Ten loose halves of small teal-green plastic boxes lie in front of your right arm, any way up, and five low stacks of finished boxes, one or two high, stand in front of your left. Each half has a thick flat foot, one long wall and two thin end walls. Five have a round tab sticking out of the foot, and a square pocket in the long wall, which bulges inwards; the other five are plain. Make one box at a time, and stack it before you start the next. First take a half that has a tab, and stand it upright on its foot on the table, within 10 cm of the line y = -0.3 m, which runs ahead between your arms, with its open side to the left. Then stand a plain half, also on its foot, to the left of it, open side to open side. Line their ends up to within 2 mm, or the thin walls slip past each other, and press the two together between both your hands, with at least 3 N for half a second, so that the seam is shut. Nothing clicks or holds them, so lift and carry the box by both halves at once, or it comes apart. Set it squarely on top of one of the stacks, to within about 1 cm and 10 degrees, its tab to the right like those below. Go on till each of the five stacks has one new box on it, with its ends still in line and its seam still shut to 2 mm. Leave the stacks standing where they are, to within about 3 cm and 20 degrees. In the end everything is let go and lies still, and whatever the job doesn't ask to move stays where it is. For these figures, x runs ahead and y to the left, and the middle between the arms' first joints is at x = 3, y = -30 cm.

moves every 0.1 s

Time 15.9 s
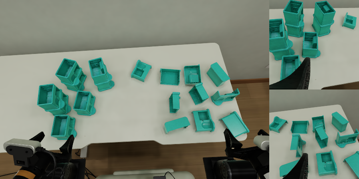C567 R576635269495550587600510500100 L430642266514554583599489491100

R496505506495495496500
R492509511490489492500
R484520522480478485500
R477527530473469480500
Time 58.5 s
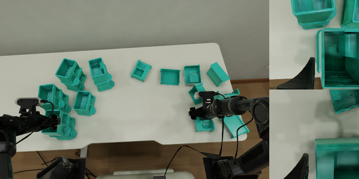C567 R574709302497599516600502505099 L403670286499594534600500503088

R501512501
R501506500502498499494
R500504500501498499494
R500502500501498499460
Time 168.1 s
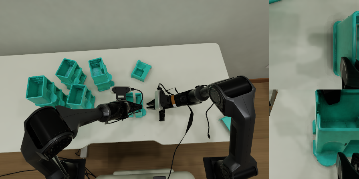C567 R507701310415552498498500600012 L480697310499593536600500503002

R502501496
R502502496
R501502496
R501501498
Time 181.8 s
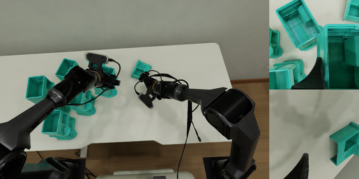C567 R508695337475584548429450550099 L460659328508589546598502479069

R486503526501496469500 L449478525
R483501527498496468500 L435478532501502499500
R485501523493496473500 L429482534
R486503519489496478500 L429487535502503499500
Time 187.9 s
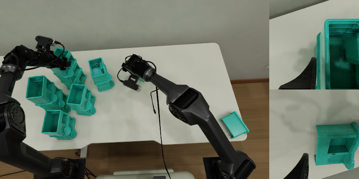C567 R497696354508594533410493542099 L408663353514586548597499474086

L500482501
L500470501
L500462500
L500462498
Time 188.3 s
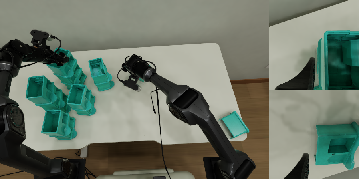C567 R497696354508594533410493542099 L407654355513585550597500474088

L500476497
L500489496
L500497497
L500499498
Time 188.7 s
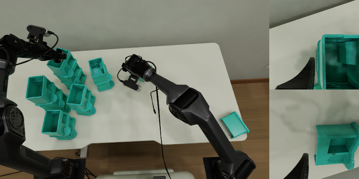C567 R497696354508594533410493542099 L407650354514586550597500474088

L500499498
L499499498
hold
hold
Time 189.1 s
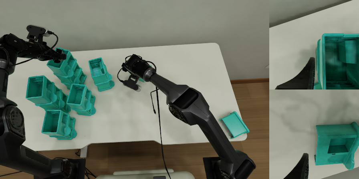C567 R497696354508594533410493542099 L407650354513586549597500474088

hold
hold
hold
R500506504
R499513507500500501500
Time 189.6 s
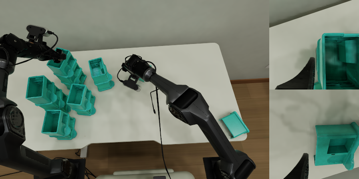C567 R496697354508594533410493542099 L407650354513586549597500474088

R500523512
R500530515501500502500
R501530515
R501527514
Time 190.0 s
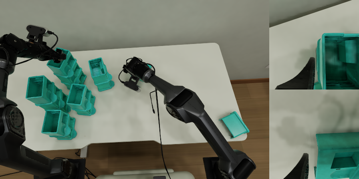C567 R497707357508594532410493543099 L407650354513586549597500474088

R499517511
R498510509
R498504506501499501494
R499502504501499501494
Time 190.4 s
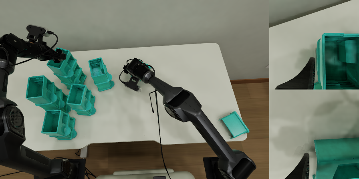C567 R497711359507594533410492542096 L407650354513586549597500474088

R500500503501500501460
R500500502500500501460
R500500502500500501460
R500500502500500500460
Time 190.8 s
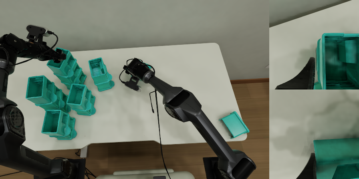C567 R497711360507594533410492542080 L407650354513586549597500474088

R500500502501500500460
hold
hold
hold
hold
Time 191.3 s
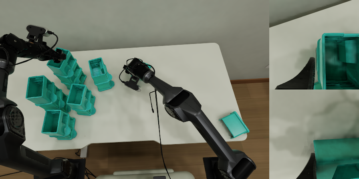C567 R496711360507594533410492542080 L407650354513586549597500474088

R500492498 L513502496501498501460
R501484497 L525503492501496501460
R501468495499503502490 L549507482504494502460
R501454495499505504490 L567510476507493502476
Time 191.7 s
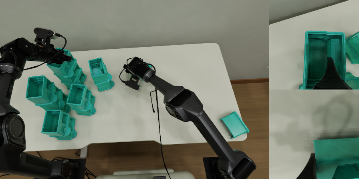C567 R497707359506594533410491542080 L418650350509586551598502478037

R505452490494517512490 L578511472512495500489
R511458485489528519490 L580510472515498497500
R516467481484538525490 L581509472516503491500
R519473481482544528490 L583508472516506486500
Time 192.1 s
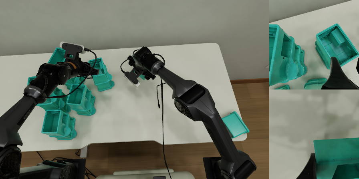C567 R501694355496598521430482569080 L445654339512577563598502479031

R517474481481547528490 L584508471514509481500
R513473483481548528490 L586507470512511477500
R511471483481548527490 L588507468507514473500
R511471484480548526490 L589507466502517470500
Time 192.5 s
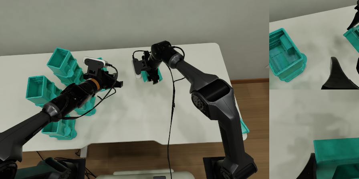C567 R507686348476597507482488598080 L473655330537563569593482467031

R511471485479549525490 L588508466496518469500
R506479491486533517490 L560510474493514478500
R506479491486533517490 L561511471490516479500
R508477489483537518490 L553512473488515482500
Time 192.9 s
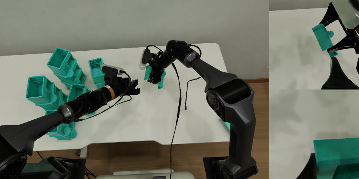C567 R511680344459591503526508596080 L494657323562553558578456456031

R510473486478544521490 L551511473488514483500
R512471488476548523490 L532506482492509489500
R512471488475548523490 L517502490496505494500
R512472488475547523490 L508501495499503498500
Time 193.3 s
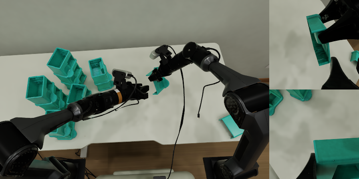C567 R516672339442581506565542564080 L503659318572549548569443455031

R512472489475546522490 L505502496
R509476492480537518490 L505502496
R507480495484529515490 L505502497
R503486498491516509490 L504502497
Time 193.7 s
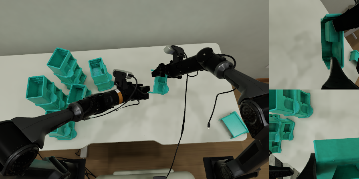C567 R520666335432572514573564522080 L504659317573549547568443454031

R500491500496508505490 L503501498
R499494501500503502490
R499495500
R499495500
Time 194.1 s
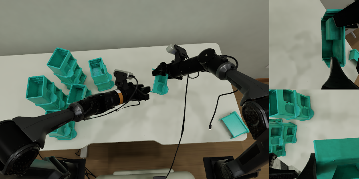C567 R520666335432572516573566518080 L505660317574549547568443453031

R498495501
R498496501
R499497500
R499498501
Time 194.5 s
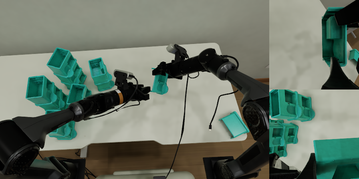C567 R520665335431571516573566518080 L505660317574549547568443453031

hold
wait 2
L509503503499499502500
L519505507499497504500
L525511511499496504500
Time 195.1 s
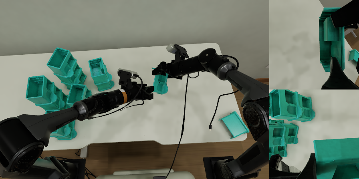C567 R520665335431571517573566518080 L509660318573550547568444453031

L525516514499496504500
L518516512499497503500
L511512510499498502500
L504507506499498502489
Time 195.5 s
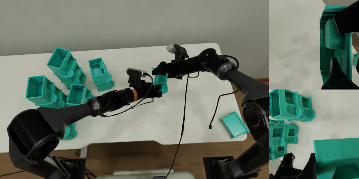C567 R520665335431571517573566518080 L516664321571552548570446454028

L501505504499499501489
L499503502499499501475
L498503501499499501479
L498502501499499501493
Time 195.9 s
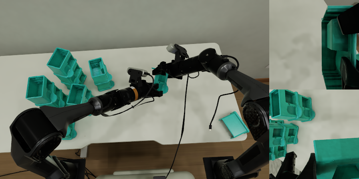C567 R520665335431571517573566518080 L516665322570552548571446455002

hold
hold
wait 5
R501499499500500500515
R502499499500500500515
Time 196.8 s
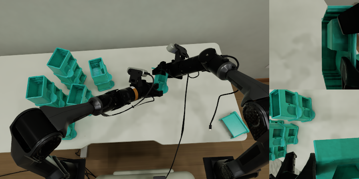C567 R520664336431571517573566518087 L516665322570553548572446456002

R510491497500500500512
R517483494
R536486485501499495506 L496510495496497506498
R549493474501497489506 L490521491491493513498
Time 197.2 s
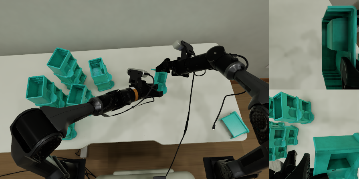C567 R527659335433571520574565518097 L515668321566558548575448459002

R563512461500495481500 L480538483484486525498
R570527453500493475500 L472547479479481533498
R574535449499491472500 L467553477478477538498
R575537449499491472500 L464555475480476541498
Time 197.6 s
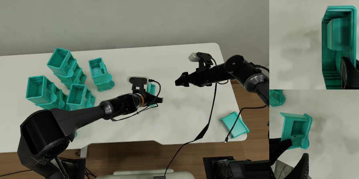C567 R549665322451586518586544524098 L507682314531585542595474483002

R576536450497491472500 L470550479485480533498
R577536451496491473500 L476544483490484526498
R577535452494491474500 L486532491494490514498
R577535451492492476500 L493522497498495506498
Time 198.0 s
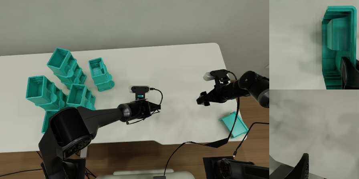C567 R574676308476596511593520530098 L500696308499594534600500501002

R576534451489492478500 L497511500
R575533450486492480500 L499505501
R573533450483492483500 L500503500
R572534449481493486500 L499503499
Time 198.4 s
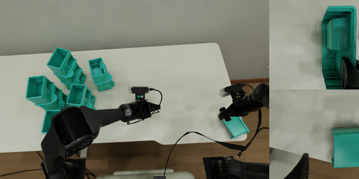C567 R599685294497600497594504534098 L500697309499594534600500503002

R557528456483494490500 L499503499
R542522464486494494500 L499502499
R522514476491496497500 L499502499
R509508485494497499500 L499502499
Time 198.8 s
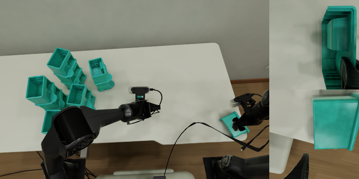C567 R612691286504599485593501537098 L500698309499594534600500502002

R502505490497498500500
R500504492497498500500
R499504492497498500500
R499504492497498500500
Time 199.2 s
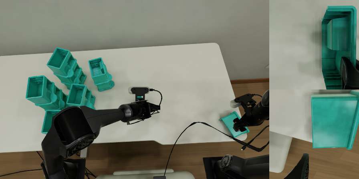C567 R613691285505599485592501538099 L500698309499594534600501502002

R498504493
R498503495
R499501497
hold
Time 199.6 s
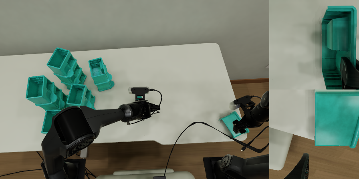C567 R612692283505598483592502539099 L500698309499594534600501502002

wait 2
R501509499 L500503500
R502517498 L500507500
R503529497 L500510500
R505536496501501499500 L500511500
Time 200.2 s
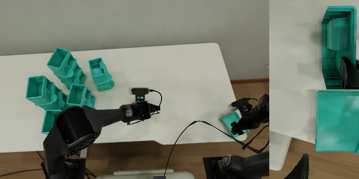C567 R613699282505598482591503540099 L500700309499594534600501502002

R505536496 L500508500
R504533496 L500504501
R503523498 L499502500
R503515499 L499502500
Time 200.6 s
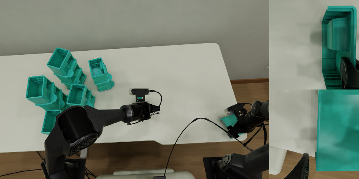C567 R614709281506598483591502540099 L500701309499594534600501502002

R503508500501501499494 L499501500500500500522
R502505499500501499494 L499499500500500500522
R501502499500501500460 L499488499500500500515
R500501499500501500460 L499477498
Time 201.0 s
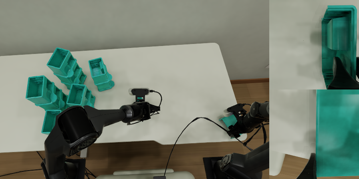C567 R614710281506598483592501540080 L500700309499594535600500502023

R500500499500500500460 L499471498
R500500499500501500460 L499470497
R500500499500500500460 L500478498
L502485500
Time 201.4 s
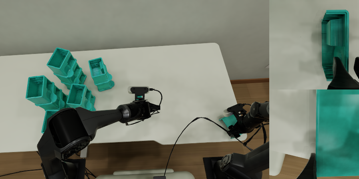C567 R614710281506598483592501540080 L499694308499594534600501502023

L502490501
L502491501
L502491501
L502491501
